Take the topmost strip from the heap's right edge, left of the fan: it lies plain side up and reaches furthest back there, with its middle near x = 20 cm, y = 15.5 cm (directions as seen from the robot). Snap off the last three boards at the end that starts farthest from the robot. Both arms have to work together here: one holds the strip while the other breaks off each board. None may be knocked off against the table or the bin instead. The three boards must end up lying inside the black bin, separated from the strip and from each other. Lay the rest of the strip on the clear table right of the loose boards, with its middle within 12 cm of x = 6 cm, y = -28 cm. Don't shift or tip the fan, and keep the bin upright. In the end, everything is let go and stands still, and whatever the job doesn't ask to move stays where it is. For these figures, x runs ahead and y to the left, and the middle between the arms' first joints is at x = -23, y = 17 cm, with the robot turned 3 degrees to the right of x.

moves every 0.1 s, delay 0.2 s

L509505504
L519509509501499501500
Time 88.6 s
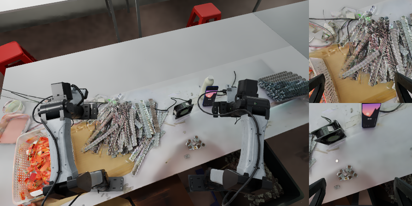C558 R581674341499590544600501500098 L419672340499589545600500502098

L529514514503498501491
L532514519506496502491
L528509520508493502495
L527507523509491502494
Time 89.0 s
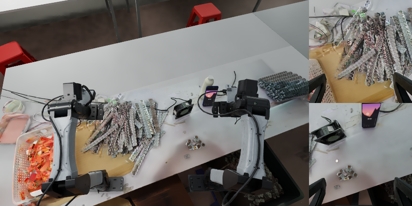C558 R581674341499590544600501500098 L426677341500591542600501498093

L528507525510491502494
L530510526509491502500
L519507521508491501500
L519509523507491501493
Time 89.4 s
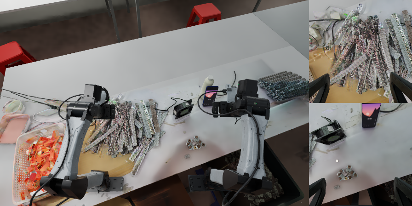C558 R581674341499590544600501500098 L438682346497589545600504499085

L522510523507492501493
L529514525507492502500
L523511520506494501500
L521510520507493501493
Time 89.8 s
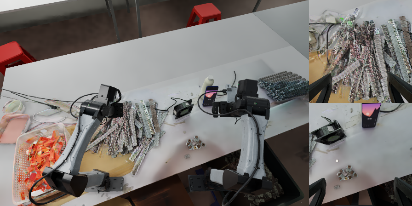C558 R581674341499590544600501500098 L447686350494588548600506503079

L523509522508492501493
L530513524508493502500
L524511520506494501500
L523510520506494501494
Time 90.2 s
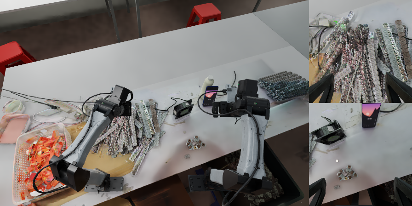C558 R581674341499590544600501500098 L456691355491586550600507506072

L524508521508493501494
L531510524508493501500
L527505521508495500500
L526502523509494500493
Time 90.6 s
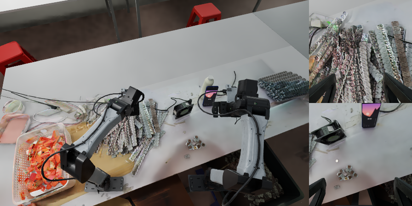C558 R581674341499590544600501500098 L464698359487585551599510508067

L527501524509494500493
L534505526509494500500
L527504520508495500500
L525506519507494500493
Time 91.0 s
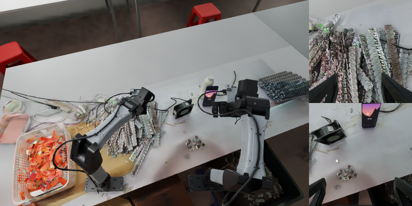C558 R581674341499590544600501500098 L474702364485583553599512510060

L526505521508494500493
L533508525509494501500
L526507518507495501500
L523512516507495501493
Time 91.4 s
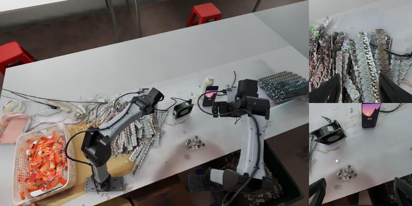C558 R581674341499590544600501500098 L483707368482582555598512513054

L521514517508494501493
L527519521508494501500
L521515517507495501500
L516518513506497500500
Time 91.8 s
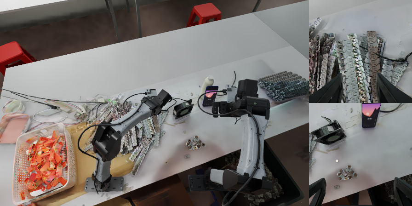C558 R581674341499590544600501500098 L491713372479580557598514516048

L510516510506497500500
L509517511506497499500
L508523508504497501500
L506523506502498501500
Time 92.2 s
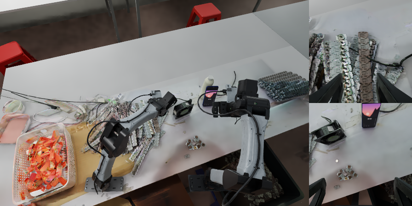C558 R581674341499590544600501500098 L497719375479578559598513518048

L504519504502498501500
L501515504503498501500
L500514503503498501500
L500514503502498501500
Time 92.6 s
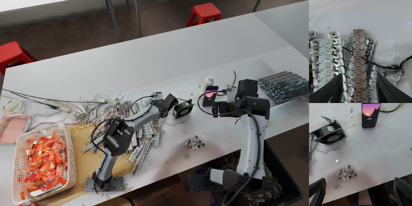C558 R581674341499590544600501500098 L499725376479578559597513518048

L500515502502498502500
L500515502502498502500
L499513501502499502500
L499510501
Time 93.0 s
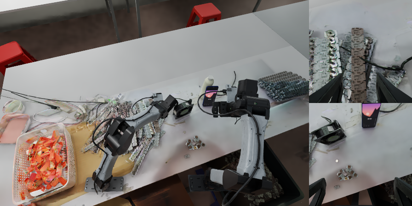C558 R581674341499590544600501500098 L499728376479577560597512519048

L499507502
L500504502
L499504502
L499504501
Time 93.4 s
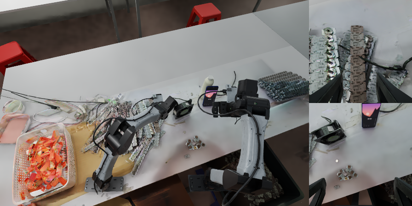C558 R581674341499590544600501500098 L499730376479577560597512519048

L499504501
L499504500
L499503500
hold
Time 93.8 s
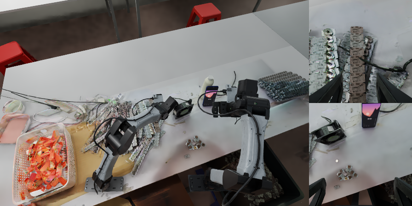C558 R581674341499590544600501500098 L499730377478576561597513519048

hold
hold
hold
L499506498499499501500
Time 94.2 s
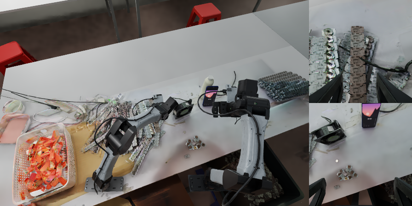C558 R581674341499590544600501500098 L499731377477576561597514519048

L499511496
L498515495498499502500
L498517494497499502500
L499510497
L499508498499500501500
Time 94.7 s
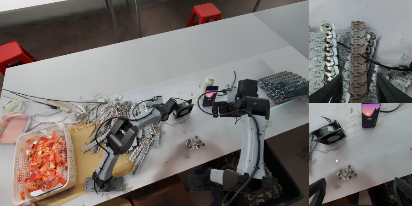C558 R581674341499590544600501500098 L498734376475576560597516520048

L498507498499500502500
L499506499
L499507499
L499507500498500501500
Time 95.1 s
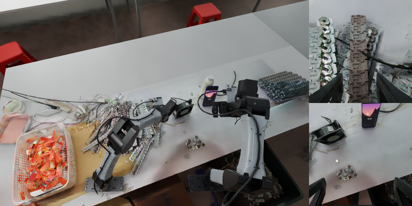C558 R581674341499590544600501500098 L498737375474577558596517520048

L499505500
L499507500498500501500
L498506500
L499505500499500501500
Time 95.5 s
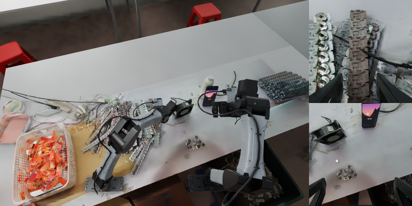C558 R581674341499590544600501500098 L497740375473577557596519520048

L499503501
L499502501
hold
hold
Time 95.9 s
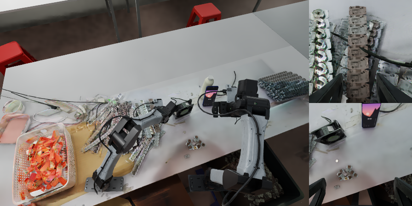C558 R581674341499590544600501500098 L497741375472577557596520520048

hold
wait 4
L500499500500500500460
L500499500500500500460
L500499500500500500472
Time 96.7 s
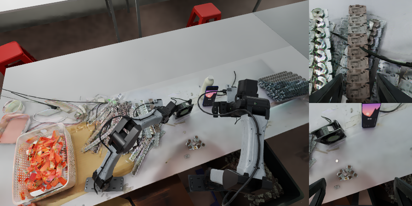C558 R581674341499590544600501500098 L497742374472577557596520520039

L501499500500500500472
L500499500500500500472
hold
hold
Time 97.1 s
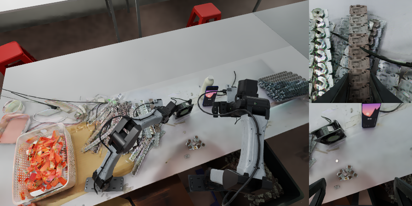C558 R581674341499590544600501500098 L497742375472577557596520520030

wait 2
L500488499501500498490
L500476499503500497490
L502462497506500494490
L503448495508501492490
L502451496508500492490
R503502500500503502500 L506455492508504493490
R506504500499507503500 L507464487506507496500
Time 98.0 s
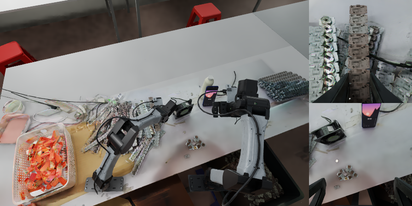C558 R581674341499590544600501500098 L497734375475576560597516520017

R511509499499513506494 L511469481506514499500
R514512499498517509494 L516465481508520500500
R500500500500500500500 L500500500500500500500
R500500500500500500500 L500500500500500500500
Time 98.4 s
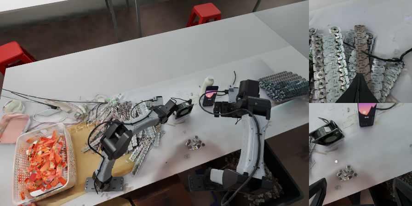C558 R583675341500591542600503493095 L499725370481574564598513514000

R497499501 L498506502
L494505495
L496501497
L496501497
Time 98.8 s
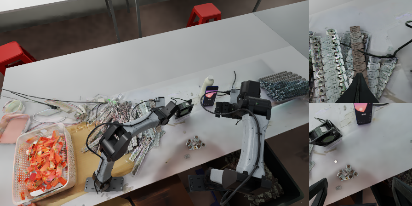C558 R584676340500591541599504490093 L501724370483573566599514510000

L496500497
L496505502499497499524
L497507506499495497524
L497508510499493496517
L498509510499494497500
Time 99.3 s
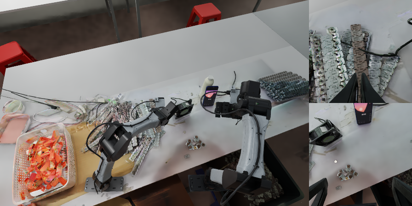C558 R584676340500591541599504490093 L500725369482574565598514511016

L500509509499495497523
L501508508499495496522
L502507509499495496511
L502507510499495496500
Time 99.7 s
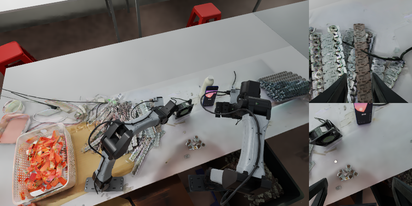C558 R584676340500591541599504490093 L499728371480575563598513516040

L501508509498495496500
L501507507498496496500
L502506504498497497500
L503504502498499497500
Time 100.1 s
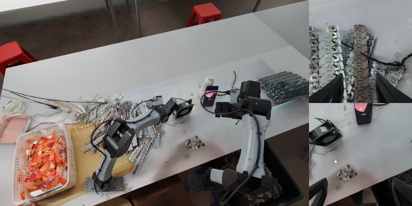C558 R584676340500591541599504490093 L499729374478575563597511520046

L504503502
L504504502
L504503502
L503503502
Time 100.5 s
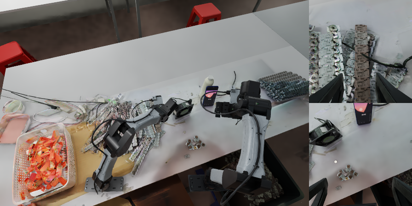C558 R584676340500591541599504490093 L499729374478575562597511522046

L501502501
hold
hold
hold
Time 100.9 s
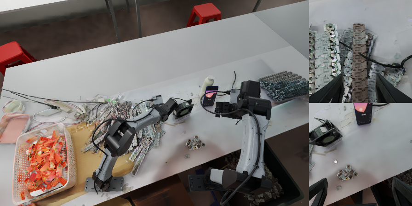C558 R584676341500591541599504490093 L499730374479577561597509522046

hold
L500505501500500502500
L500511501499499503500
L500515502498499504500
L499516501498499504500
L498513501499499504500
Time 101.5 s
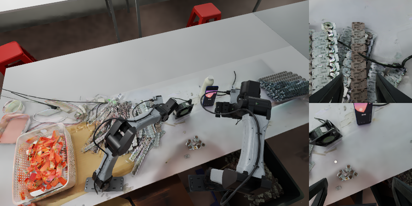C558 R584676341500591541599504490093 L500732375479577560597510522046

L498510501499499504500
L498508501500499503500
L498507501500500503500
L497504500
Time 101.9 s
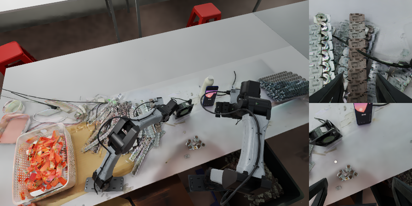C558 R584676341500591541599504490093 L500737375476578557597514522046

L497505500
L496507500500500503500
L496507500500500503500
L496509500500500504500
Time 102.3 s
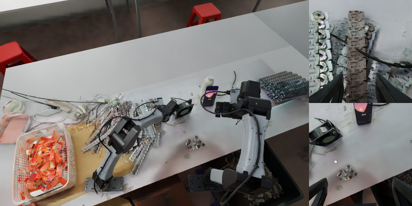C558 R584676341500591541599504490093 L500739375475579557597514522046

L496509501500499504500
L496506501500499503500
L497502501
L497499501
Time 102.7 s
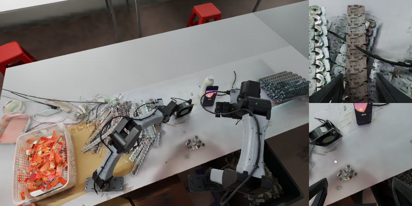C558 R584676341500591541599504490093 L499742374474579555596517522046

L497499501
L497499501
L497499501
L497499501
L497499501
L498499501
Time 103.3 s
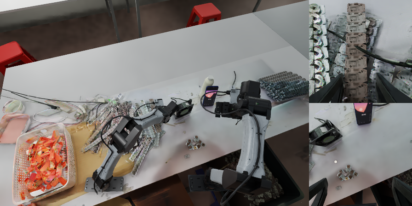C558 R584676340500591541599504490093 L499742374473579555596517522046

hold
hold
hold
hold
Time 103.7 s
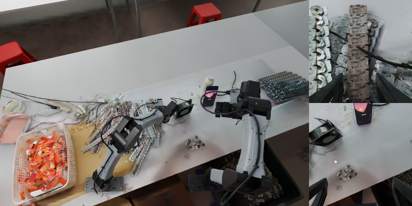C558 R584676340500591541599504490093 L499742375472578556596518522046

L500500500500501500460
L500500500500501500460
L500500500500501500472
L500500500500501500472
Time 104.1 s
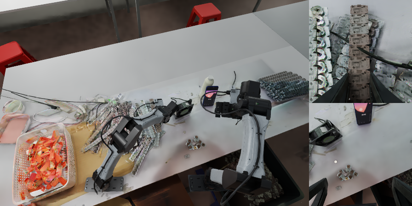C558 R584676340500591541599504490093 L499742375472578556596518523030

L500500500500501500472
hold
hold
hold
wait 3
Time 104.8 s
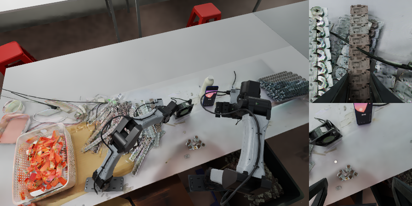C558 R584676340500591541599504490093 L499742375472578556596518522030

hold
hold
hold
L500488498501500498490
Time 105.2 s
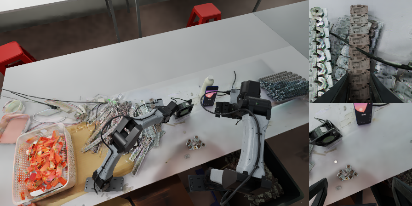C558 R584676340500591541599504490093 L499742375472578556596518522030

L500477497503500496490
L502463495505500494490
L506449496508500491490
L508454498508500492490
L510457494507504493490
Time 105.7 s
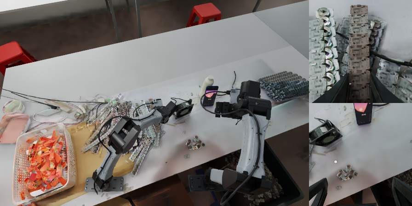C558 R584676340500591541599504490093 L497738374473577557596517522030

L511463490507507496490
R503502500500503502500 L516465484507514498490
R506504500500507504500 L524461483509520499490
R511508500499513507493 L528459482511524500490
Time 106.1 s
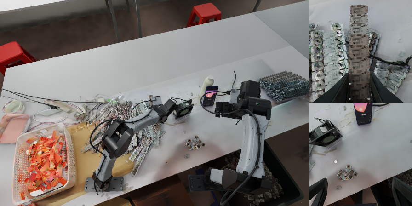C558 R584676340500591541599504490093 L497728372478576562597512520030

R514510501499517509493 L531460483511526500490
R515511501499521511492 L533462482511527500490
R515513502499522513495 L533462482511527500490
R516514503499523514493 L534463481511528499490
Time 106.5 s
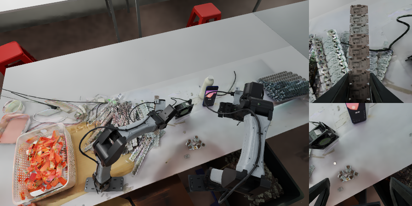C558 R588679339501592540597508478086 L502720364491571570599515498030

R516515504499524514495 L535462481511528499490
R516515505499524514493 L537465481511528499490
R516516505499524515495 L538466481511528499490
R516516505499524515493 L539471482510528499490
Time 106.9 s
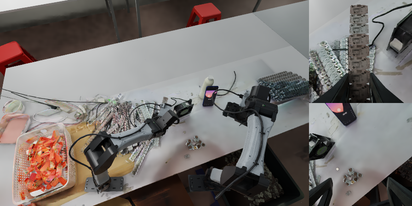C558 R593682339500592539588518456078 L508714357507566575594520474030

R516517505499524515495 L540473482510529498490
R514517505499524515493 L542475483510529498490
R514517505499524515495 L544477482510529497490
R512517505499524515493 L551480482511529496490
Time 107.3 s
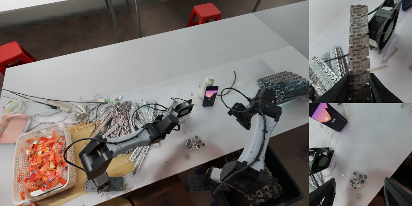C558 R599687338499592538572528436069 L516711351523563574583527451030

R511517505499524514495 L555484481511529494490
R506513505499517511500 L546484486509522493490
R505512505499517511495 L547493489509521494490
R504512505499517511495 L549503490508521495490
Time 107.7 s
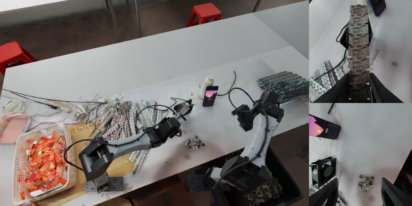C558 R603691339497592538551534421062 L526710346541559570568532434030

R504513504498516510500 L547506490507520495490
R503514503498514510500 L549508489507521495490
R503513504499513509500 L551506490507521493490
R502513503499512508500 L551504492508520493490
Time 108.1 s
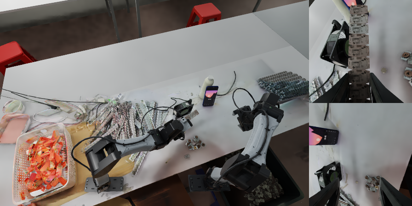C558 R604694339495592538536537415058 L536714344551556565555536425030

R499519504499509506500 L554504491508521492490
R496523505499505504500 L556498492508521491490
R495523505499503503500 L556491493508520489490
R492519507 L550488494508518490490
